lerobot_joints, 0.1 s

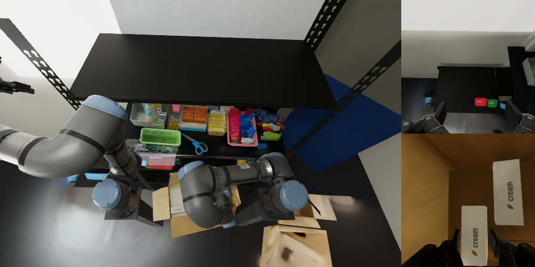R joints 13 -165 -128 8 78 188, 121 -80 -369, 27 -21 -94, -96 -15 -24, 47. L joints -17 -81 -91 -89 63 71, 377 765 414, 48 0 -88, 0 -100 0, 88. Camera -174 17 1015, 51 -2 -86, 0 -100 2
{"right_j1.pos": 13.4, "right_j2.pos": -165.2, "right_j3.pos": -127.7, "right_j4.pos": 7.5, "right_j5.pos": 77.6, "right_j6.pos": 187.5, "right_grip.pos": 54, "left_j1.pos": -16.9, "left_j2.pos": -80.9, "left_j3.pos": -91.4, "left_j4.pos": -88.9, "left_j5.pos": 62.7, "left_j6.pos": 70.9, "left_grip.pos": 100}

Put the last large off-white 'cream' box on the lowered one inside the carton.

{"right_j1.pos": 13.9, "right_j2.pos": -163.1, "right_j3.pos": -129.4, "right_j4.pos": 6.9, "right_j5.pos": 77.7, "right_j6.pos": 188.0, "right_grip.pos": 55, "left_j1.pos": -16.9, "left_j2.pos": -80.9, "left_j3.pos": -91.4, "left_j4.pos": -88.9, "left_j5.pos": 62.7, "left_j6.pos": 70.9, "left_grip.pos": 100}
